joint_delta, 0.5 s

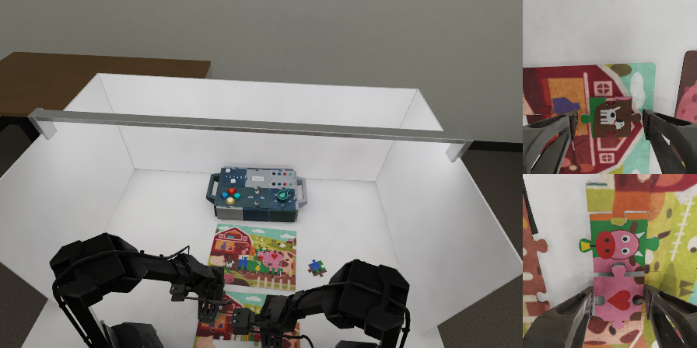R joints 64 15 52 -4 23 -20, 104 -71 17, 0 0 -100, 100 -2 0, 43. L joints -49 10 52 2 27 -138, 171 108 29, 2 -1 -100, 100 -4 2, 62. Camera -102 -35 935, 68 3 -74, 7 -100 2

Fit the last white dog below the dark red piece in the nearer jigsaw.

R498503501499494491489 L499528504504470495499
